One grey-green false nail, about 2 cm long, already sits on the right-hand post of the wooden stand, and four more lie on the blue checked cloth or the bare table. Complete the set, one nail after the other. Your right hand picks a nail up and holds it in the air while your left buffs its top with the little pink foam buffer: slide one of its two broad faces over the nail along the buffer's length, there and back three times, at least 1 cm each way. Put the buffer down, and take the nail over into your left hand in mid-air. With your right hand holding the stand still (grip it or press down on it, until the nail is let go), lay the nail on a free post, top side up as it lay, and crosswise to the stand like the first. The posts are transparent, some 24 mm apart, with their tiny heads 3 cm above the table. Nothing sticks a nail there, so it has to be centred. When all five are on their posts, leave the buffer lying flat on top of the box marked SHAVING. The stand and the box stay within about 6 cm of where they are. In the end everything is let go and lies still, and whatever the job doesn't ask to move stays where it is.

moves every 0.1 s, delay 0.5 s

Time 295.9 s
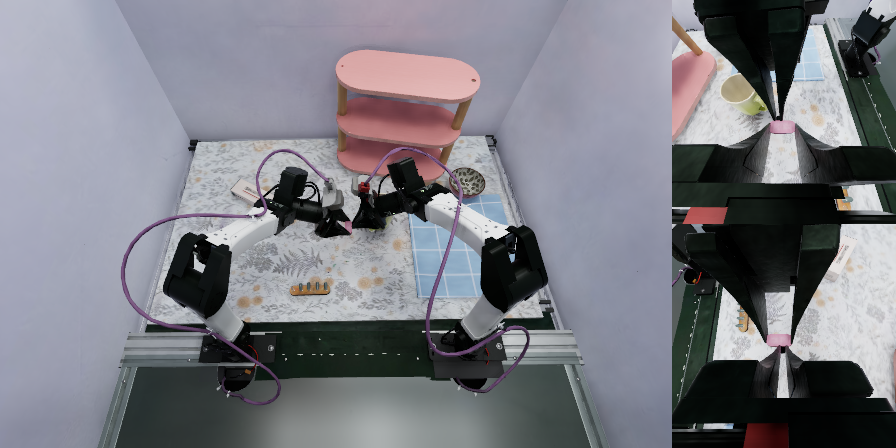C559 R508699367411546499502504600007 L508699366595532496496501400036

L497501502501500501490
L497501493501506499490
L498501491501507499490
L499501486500510498490
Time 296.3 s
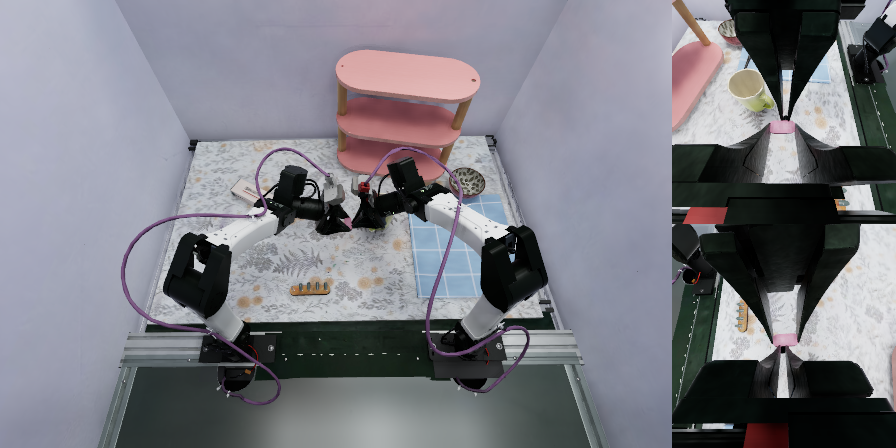C559 R507699368411546500502504600007 L508699370594533504505498400036

L499501482499511498490
L498501480498512498490
L498501479497512498490
L498501478497512498490
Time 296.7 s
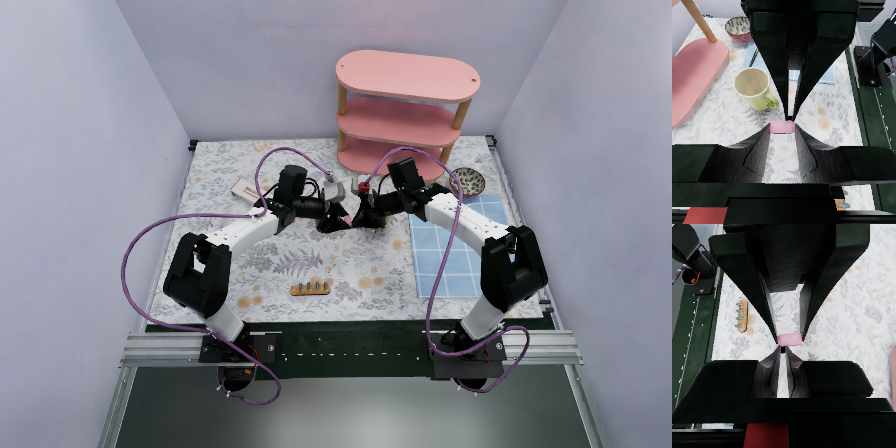C559 R507699368411546500502504600007 L508699371594534507507499400036

L498501481496510498490
L498500487496507498490
L498500492496504499490
L497500493496503499490
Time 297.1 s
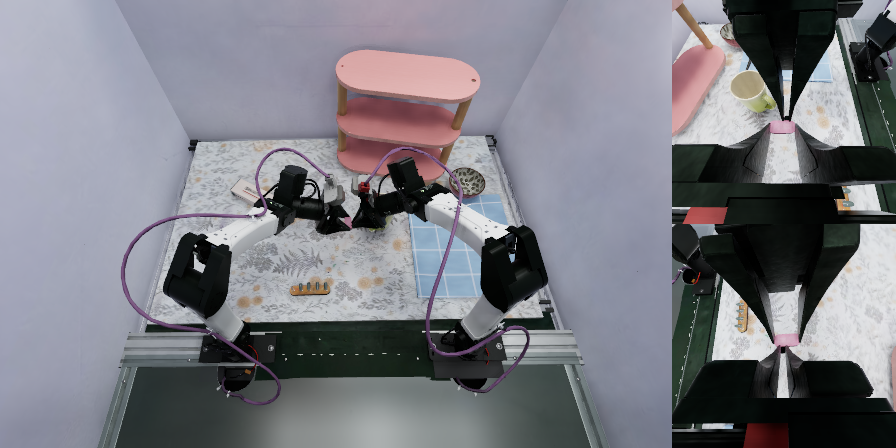C559 R508699368411546500502504600007 L508699369595533502501501400036

L497500493496503499490
L498500493496503499490
L498500493496503499490
L497500493496503499490
